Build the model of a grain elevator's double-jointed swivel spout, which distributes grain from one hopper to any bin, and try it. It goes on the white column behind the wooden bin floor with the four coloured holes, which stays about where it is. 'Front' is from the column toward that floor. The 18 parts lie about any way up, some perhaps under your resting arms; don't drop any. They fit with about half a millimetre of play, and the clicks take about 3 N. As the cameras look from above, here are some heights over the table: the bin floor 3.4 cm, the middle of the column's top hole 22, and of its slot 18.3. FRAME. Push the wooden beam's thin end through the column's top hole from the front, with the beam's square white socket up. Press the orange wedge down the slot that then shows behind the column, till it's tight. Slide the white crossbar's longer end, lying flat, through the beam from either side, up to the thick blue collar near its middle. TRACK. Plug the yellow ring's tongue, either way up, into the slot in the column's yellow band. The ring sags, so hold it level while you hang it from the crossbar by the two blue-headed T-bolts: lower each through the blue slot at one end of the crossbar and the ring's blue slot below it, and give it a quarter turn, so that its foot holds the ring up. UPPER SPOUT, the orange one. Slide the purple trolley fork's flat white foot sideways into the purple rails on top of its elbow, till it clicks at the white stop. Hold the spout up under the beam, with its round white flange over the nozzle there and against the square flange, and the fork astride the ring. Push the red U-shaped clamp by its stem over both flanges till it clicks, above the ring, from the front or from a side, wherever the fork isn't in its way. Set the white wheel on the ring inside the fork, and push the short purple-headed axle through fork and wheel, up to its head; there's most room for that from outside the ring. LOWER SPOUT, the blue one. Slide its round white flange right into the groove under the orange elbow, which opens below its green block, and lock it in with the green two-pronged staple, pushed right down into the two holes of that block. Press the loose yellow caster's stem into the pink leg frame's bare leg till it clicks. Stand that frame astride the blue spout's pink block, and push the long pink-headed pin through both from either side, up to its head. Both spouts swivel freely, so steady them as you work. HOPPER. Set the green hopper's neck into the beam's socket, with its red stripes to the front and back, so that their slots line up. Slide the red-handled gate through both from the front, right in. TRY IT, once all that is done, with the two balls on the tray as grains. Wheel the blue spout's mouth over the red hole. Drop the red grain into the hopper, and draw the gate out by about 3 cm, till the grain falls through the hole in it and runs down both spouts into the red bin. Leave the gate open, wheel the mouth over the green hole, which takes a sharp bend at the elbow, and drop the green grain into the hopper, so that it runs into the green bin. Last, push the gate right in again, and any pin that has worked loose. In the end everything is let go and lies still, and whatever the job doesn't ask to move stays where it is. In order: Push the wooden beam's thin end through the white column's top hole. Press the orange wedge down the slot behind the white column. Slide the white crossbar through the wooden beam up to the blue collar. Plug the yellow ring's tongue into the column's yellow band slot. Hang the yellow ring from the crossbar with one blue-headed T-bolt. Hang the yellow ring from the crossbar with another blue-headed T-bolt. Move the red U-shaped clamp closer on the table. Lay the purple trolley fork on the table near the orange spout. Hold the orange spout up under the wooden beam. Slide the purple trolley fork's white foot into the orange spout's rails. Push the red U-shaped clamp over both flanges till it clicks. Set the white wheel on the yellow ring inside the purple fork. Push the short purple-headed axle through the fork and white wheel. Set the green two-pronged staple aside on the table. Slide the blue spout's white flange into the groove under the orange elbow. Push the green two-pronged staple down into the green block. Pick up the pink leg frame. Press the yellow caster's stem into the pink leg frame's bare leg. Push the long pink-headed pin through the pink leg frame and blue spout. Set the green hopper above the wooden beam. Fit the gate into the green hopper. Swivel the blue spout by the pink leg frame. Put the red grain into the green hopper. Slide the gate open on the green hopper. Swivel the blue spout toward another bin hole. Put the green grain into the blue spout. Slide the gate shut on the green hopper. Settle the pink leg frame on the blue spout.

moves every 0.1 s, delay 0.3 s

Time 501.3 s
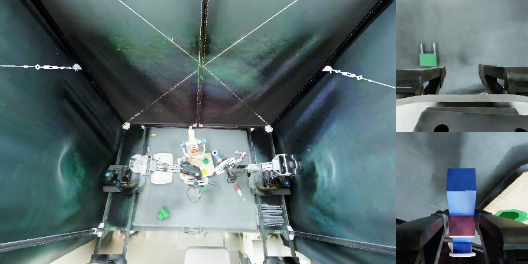C564 R545792334480584551584488553025 L502799292498597474600500491045

R496501467505490507490
R498501473503492506490
R498501475503492506490
R499502479503493504490
R499502483502494503490
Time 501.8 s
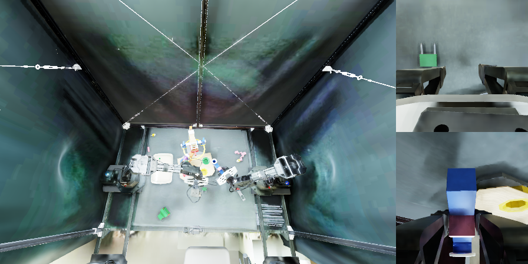C564 R543791320464576554580495560025 L502799292498596474600500491045

R500502490502496501490
R500502491502496501490
R501503492501497501490
R500503490501496501490
R500503490501496501490
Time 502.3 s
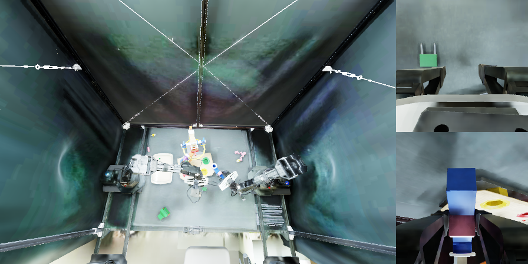C564 R542791313454572552576501565025 L502799292498596474600500491045

R500503491501496501490
R501503491502496501490
R501503492501497500490
R501503494
R500503497
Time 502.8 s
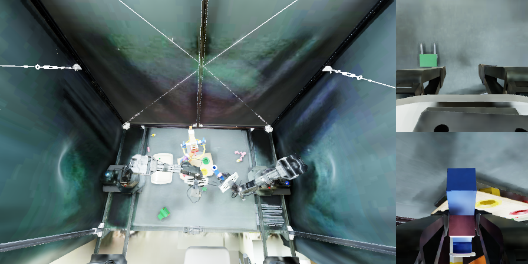C564 R542790310450570551574504567025 L502799292498596474600500491045

R501504498
R501504498
R501503499
R501503499
R501502499
hold
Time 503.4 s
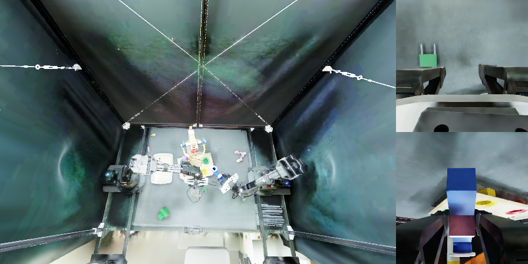C564 R542790308449570550573504569025 L502799292498596474600500491045

hold
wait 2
L505500500
L510501500
L518501499
L523503499
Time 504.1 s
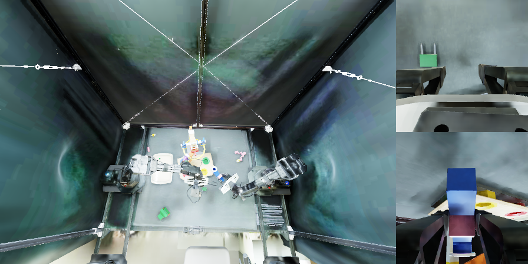C564 R542791308449570550572503569025 L503799292498596474600499491045

L526506497
L525507498
L522506498
L515503499
L509505498
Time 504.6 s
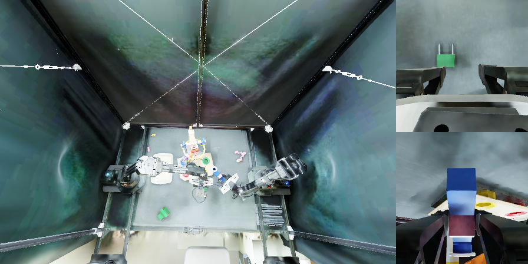C564 R542791308449570550572503569025 L511801291498596473600499491045

L505507497
L504508497
L504506497
L504504499
L503504498
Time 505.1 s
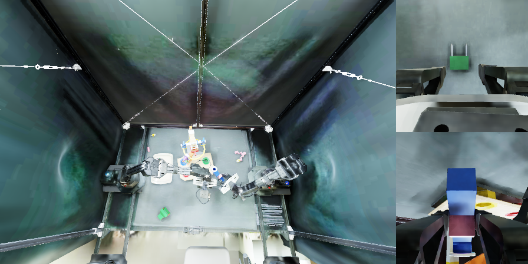C564 R542791308449570550572503569025 L516805290497596473600500490045

L502505499
L501506498
L501504499
hold
hold
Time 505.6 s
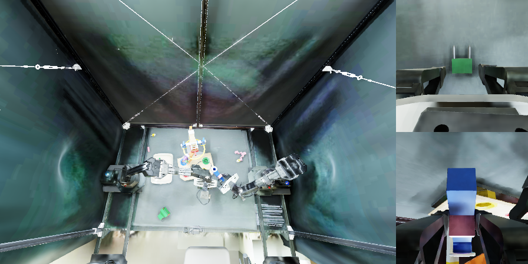C564 R542791308449570550572503569025 L517808289498596474600500490045

hold
hold
hold
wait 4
L500500500
L499501500
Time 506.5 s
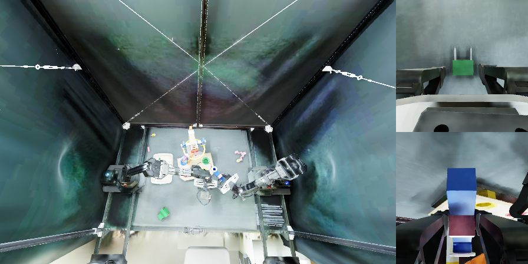C564 R542791308449570550572503569025 L517809289498596474600500491045

L499503500
L499504500
L499504500
L499505500
L499505500
L499506500
L499505500
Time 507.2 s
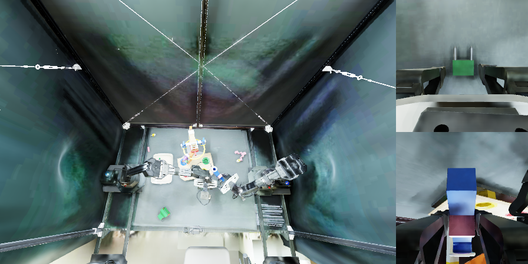C564 R542791308449570550572503569025 L518809289499596474600499491045

L498505500
L498504499
L498504500
L499503500
L499502500
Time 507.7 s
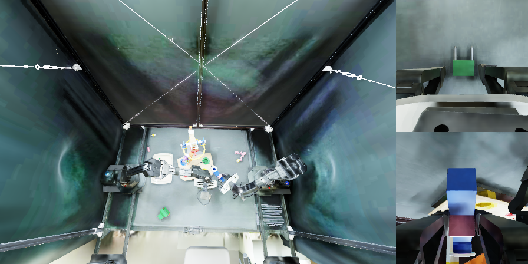C564 R542791308449570550572503569025 L517810289498596474600499491045

L500500500
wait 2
L500500500
hold
L499499500
L500497501
L500497501
L499498501
L500498501
L500498501
L500497500
L500498501
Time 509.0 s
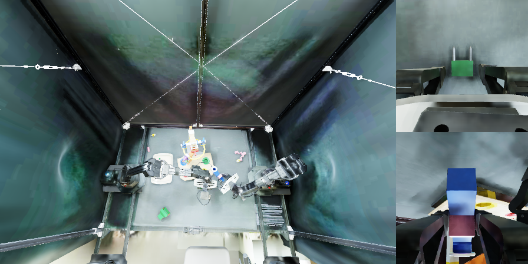C564 R542791308449570550572503569025 L517810289498596474600500491045

L500497501
L500498501
L501497501
hold
L500497501
L500499501
hold
L500499500500499500460
L500498500500499499460
L501498500500499499468
L501498500500499499471
L501499500500500500471
L501498499500500500471
hold
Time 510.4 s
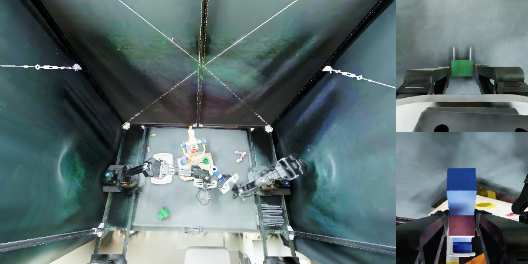C564 R542791308449570550572503569025 L517810289498596474600500491029

hold
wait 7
L500494500
L500487500
L494476501503501500490
L489467502506502500490
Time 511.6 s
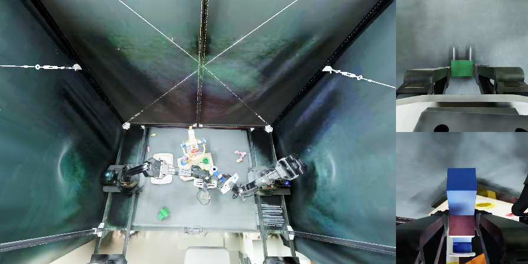C564 R542791308449570550572503569025 L517810289498596474600500491029

L480466505511504500490
L470471505514506502490
L474482502511506502490
R495499499 L473483505512505502490
R490498498 L470481510514505502490
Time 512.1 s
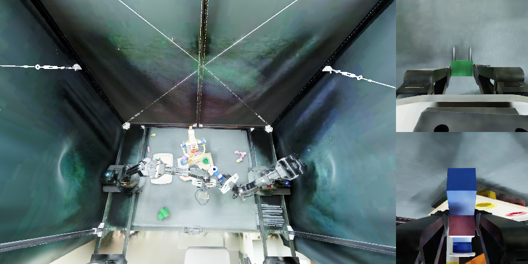C564 R542791308449570550572503569025 L513798291497598482599501490029

R487497498 L471480510514505501490
R480495497 L471479510515505500490
R474493497 L468480513516505501490
R473492496 L470480513515505501490
R467492496 L471480515515504500490
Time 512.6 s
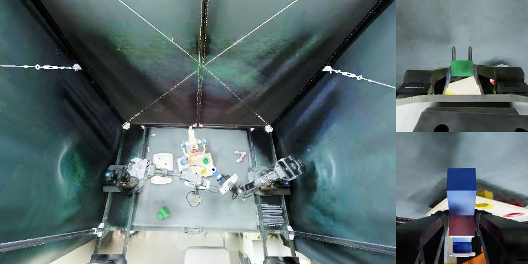C564 R540791307449570550572502570025 L502788294496600502598504483029

R462491496500501501490 L471480517516504499490
R463491497 L473482516515504500490
R460491497 L475484517515504500490
R458490499499502501490 L476485518515504499490
R456490500 L477485520516504498490
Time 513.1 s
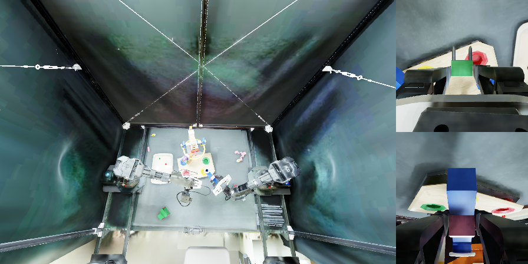C564 R527789305450570551572501570025 L490776301500597526598506479029

R454490502 L480486520516505498490
R454490503 L481487521516505498490
R454490504499501501490 L483488520516504498490
R454491506 L485489521516504497490
R454491509 L486489521516505497490
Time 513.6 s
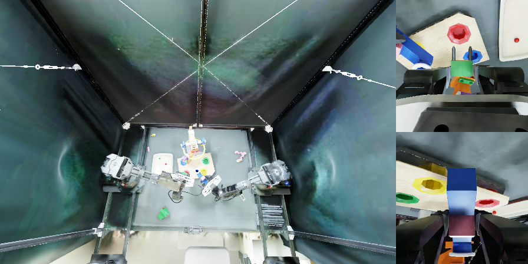C564 R511788304451571551572500569025 L482768308506590544597505476029

R455491510499500503490 L488490521515505496490
R462499514499500503490 L490488522517506495490
R469507517499500503490 L490486524520507494490
R484506519499500503490 L493485524521509493490
R495500518 L496486522521510493490
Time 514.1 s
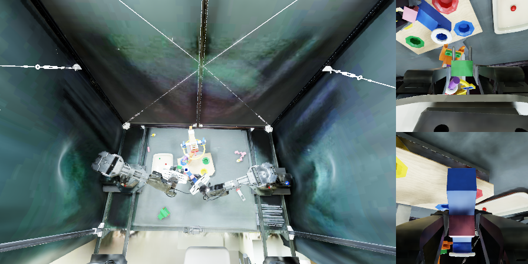C564 R494789307452572551572499569025 L476760316516578561596502472029

R499495512 L497487519521511493490
R500494507 L499489515520511494490
R500494506 L501494509515509497490
R500493506 L502495505514509498490
R500493505 L501496504513509498490
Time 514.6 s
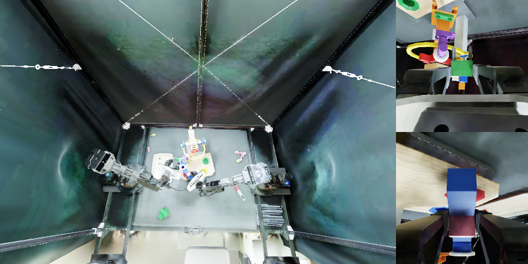C564 R489793312451571550571500570025 L472750327536552577591497460030

R500493505 L501497502513509498490
R500494505 L501500502510507500490
R500494504 L502501500509507501490
R499494500 L502500499510507500490
R498495498 L502501499510507500490
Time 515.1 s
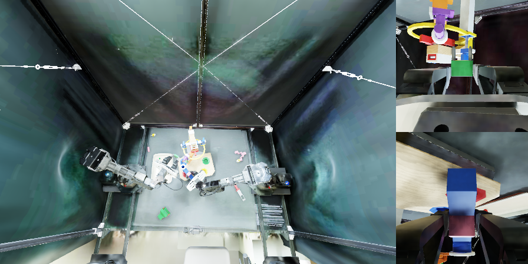C564 R490793313451571550572501570025 L472746329547539579587496451030

R499497497 L503503498509506501490
R499498498 L503504498508506501490
R499498497 L503503497508506501490
R499499498 L503505496507505502490
L503507497505503503490
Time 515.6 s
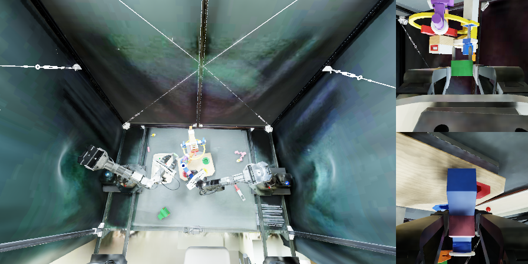C564 R490792314451571550572501569025 L471743330554530579583497444030

L503508497504502503490
L503508498504502503490
R499499499 L502508498504501503490
R499499499 L503508498504501503490
L503507498503501503490
